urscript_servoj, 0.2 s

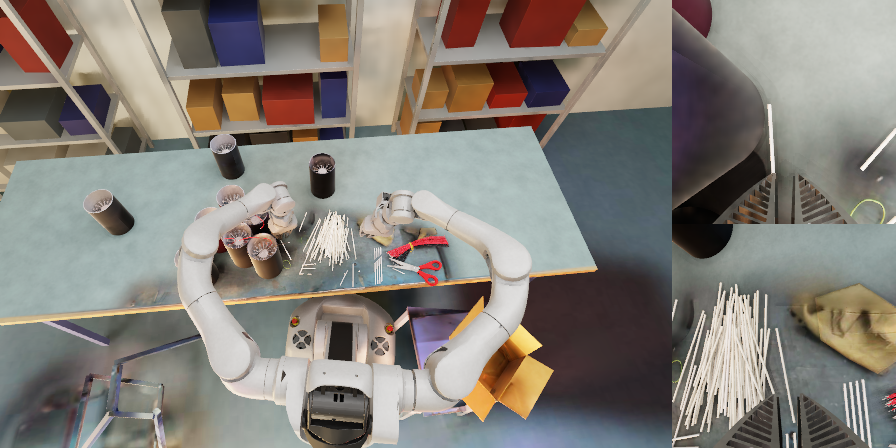R joints 22 -43 -114 -97 167 -31 -51, 554 -64 136, 21 25 -94, -1 -97 -26, 15. L joints -16 42 123 -80 -175 21 63, 575 254 34, 9 9 -99, 50 -87 -4, 12. Camera -99 10 1364, 49 3 -87, 7 -100 1
servoj([0.3872, -0.7563, -1.9934, -1.7008, 2.9193, -0.5423, -0.8824]) # right
rq_move(224) # right
servoj([-0.2846, 0.7276, 2.1550, -1.3983, -3.0534, 0.3667, 1.1008]) # left
rq_move(229) # left

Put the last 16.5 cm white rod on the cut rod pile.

rq_move(221) # right
servoj([-0.2833, 0.7300, 2.1542, -1.3974, -3.0590, 0.3738, 1.1023]) # left
rq_move(227) # left
